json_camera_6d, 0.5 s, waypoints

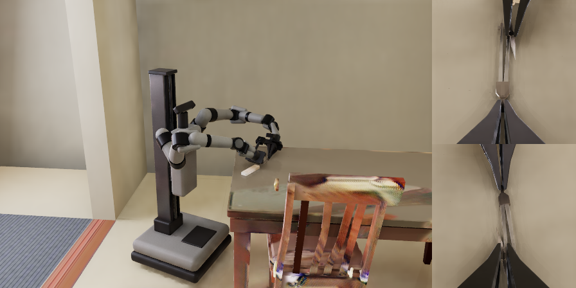R 251 93 2090, 48 35 80, 80 20 -56, 6. L 303 70 2164, -33 88 -35, -88 -16 44, 3. Base. Camera 1565, 0 -94 -34
{"right": {"position": [0.251, 0.093, 2.090], "rotation": [0.357, -0.915, 0.188, 0.802, 0.197, -0.565], "gripper": 0.006}, "left": {"position": [0.303, 0.070, 2.164], "rotation": [-0.329, -0.453, -0.828, -0.884, -0.162, 0.439], "gripper": 0.003}, "base": [0.000, 0.000, 0.000]}

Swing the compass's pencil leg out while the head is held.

{"right": {"position": [0.237, 0.088, 2.104], "rotation": [0.474, -0.876, 0.084, 0.617, 0.262, -0.742], "gripper": 0.000}, "left": {"position": [0.304, 0.070, 2.165], "rotation": [-0.328, -0.453, -0.829, -0.884, -0.162, 0.439], "gripper": 0.000}, "base": [0.000, 0.000, 0.000]}
